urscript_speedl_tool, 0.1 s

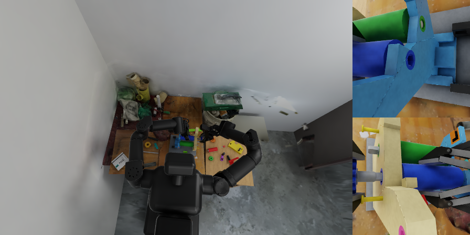R 246 1285 464, -53 84 -11, 9 19 98, 45. L 132 1277 479, 36 91 -20, 11 17 98, 44. Camera 1424, 2 88 47, 100 -2 0

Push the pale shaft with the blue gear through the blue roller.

speedl(in_tool([0.002, 0.006, -0.006, -0.03, -0.02, -0.07]), a=5) # right
rq_move(118) # right
speedl(in_tool([0.000, 0.000, 0.000, 0.00, 0.00, 0.00]), a=5) # left
rq_move(190) # left
